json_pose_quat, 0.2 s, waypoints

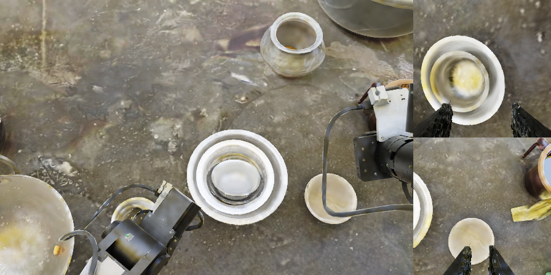R 276 -249 279, 52 -6 -86, 7 -99 11, 17. L 193 144 95, 35 14 -92, -45 -84 -30, 48. Camera 57 34 825, 42 -2 -91, -5 -100 0
{"right": {"position": [0.276, -0.249, 0.279], "rotation": [0.044, 0.962, 0.050, 0.265], "gripper": 0.017}, "left": {"position": [0.193, 0.144, 0.095], "rotation": [0.116, -0.947, 0.254, -0.155], "gripper": 0.048}}

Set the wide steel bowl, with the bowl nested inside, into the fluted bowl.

{"right": {"position": [0.270, -0.249, 0.290], "rotation": [0.008, 0.966, 0.041, 0.257], "gripper": 0.016}, "left": {"position": [0.194, 0.147, 0.091], "rotation": [0.131, -0.946, 0.251, -0.160], "gripper": 0.049}}
